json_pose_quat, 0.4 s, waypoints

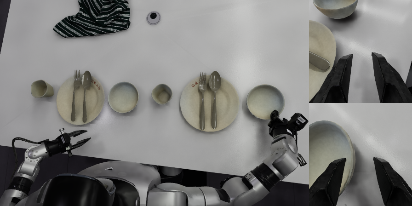R 234 -469 35, 62 -21 -75, -62 -72 -31, 37. L 146 192 57, 40 -74 -54, -88 -48 0, 24. Camera 145 -202 850, 15 18 -97, 4 -98 -18
{"right": {"position": [0.234, -0.469, 0.035], "rotation": [0.030, -0.859, 0.373, -0.350], "gripper": 0.037}, "left": {"position": [0.146, 0.192, 0.057], "rotation": [0.246, 0.755, -0.449, 0.410], "gripper": 0.024}}

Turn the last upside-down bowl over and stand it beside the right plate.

{"right": {"position": [0.216, -0.450, 0.100], "rotation": [0.037, -0.857, 0.373, -0.354]}, "left": {"position": [0.145, 0.193, 0.056], "rotation": [0.250, 0.753, -0.452, 0.408]}}
